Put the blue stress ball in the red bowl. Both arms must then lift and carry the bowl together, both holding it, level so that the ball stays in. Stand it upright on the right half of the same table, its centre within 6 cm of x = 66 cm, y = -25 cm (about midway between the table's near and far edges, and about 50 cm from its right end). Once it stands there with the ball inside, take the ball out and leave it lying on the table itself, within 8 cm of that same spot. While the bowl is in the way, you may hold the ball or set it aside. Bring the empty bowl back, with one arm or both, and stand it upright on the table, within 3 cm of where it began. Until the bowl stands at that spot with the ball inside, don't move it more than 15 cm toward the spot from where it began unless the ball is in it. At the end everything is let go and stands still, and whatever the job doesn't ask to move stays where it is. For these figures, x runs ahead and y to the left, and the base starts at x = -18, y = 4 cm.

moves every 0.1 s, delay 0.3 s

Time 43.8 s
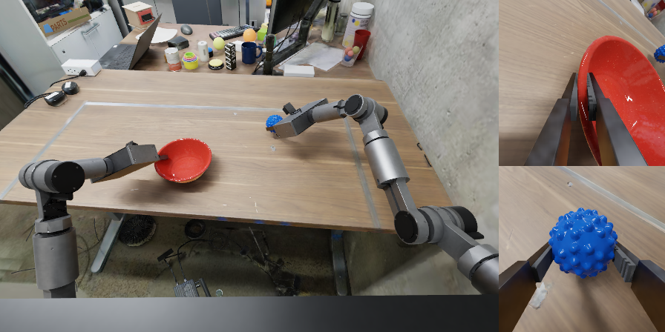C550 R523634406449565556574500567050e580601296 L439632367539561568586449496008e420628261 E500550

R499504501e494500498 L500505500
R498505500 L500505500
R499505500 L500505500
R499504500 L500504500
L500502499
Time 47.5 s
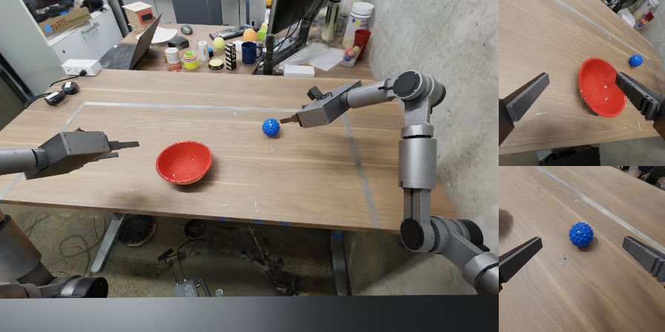C550 R535610391448564557574500567091e584605294 L424608353539560569586449496074e411623273 E500550

done
